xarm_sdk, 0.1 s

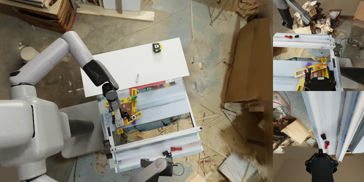R 610 -318 72, 33 -8 -94, 22 98 0, 0. L 379 -49 78, 5 -58 -81, -100 -8 0, 69. Camera 460 -84 1135, 4 18 -98, 97 -23 0
right.set_servo_cartesian([609.5, -318.2, 71.8, -179.8, 19.6, 167.4])
right.set_gripper_position(0)
left.set_servo_cartesian([378.6, -48.8, 78.0, 179.8, -35.9, -85.2])
left.set_gripper_position(833)

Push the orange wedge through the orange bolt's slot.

right.set_servo_cartesian([609.6, -318.1, 71.9, -179.8, 19.6, 167.4])
left.set_servo_cartesian([376.7, -54.3, 79.5, 180.4, -27.7, -85.9])
left.set_gripper_position(844)
